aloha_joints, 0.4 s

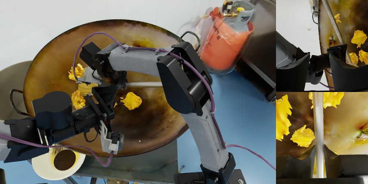R joints 46 125 101 -49 23 -39, 380 -47 829, 46 -10 -88, 87 -13 47, 20. L joints -65 69 29 29 -6 90, 211 -17 976, 51 -84 -18, -8 16 -98, 47. Camera -142 -40 1418, 63 -8 -77, -8 -100 4
[-1.140, 1.198, 0.505, 0.511, -0.111, 1.570, 0.54, 0.799, 2.189, 1.756, -0.863, 0.409, -0.673, 0.23]

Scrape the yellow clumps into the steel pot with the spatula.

[-1.140, 1.197, 0.505, 0.511, -0.111, 1.570, 0.54, 0.736, 2.181, 2.018, -1.150, 0.261, -0.458, 0.00]
